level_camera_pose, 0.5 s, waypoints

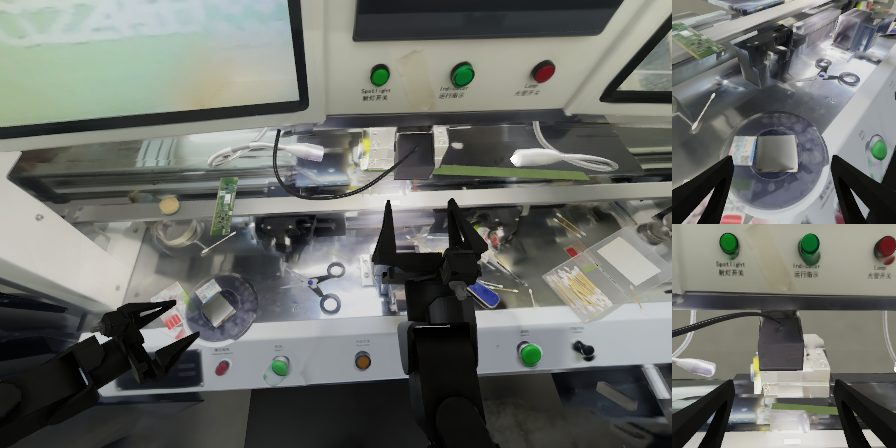R 107 319 206, -3 -23 97, 100 0 3, 77. L -273 542 116, 63 44 64, 71 0 -71, 75. Base. Camera 642, 0 87 50, 100 0 0
R527580302497477597600500503077 L432635279563544564571500429075 B500500500

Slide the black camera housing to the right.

R526577315497475597600500503075 L432635279563544564571500429076
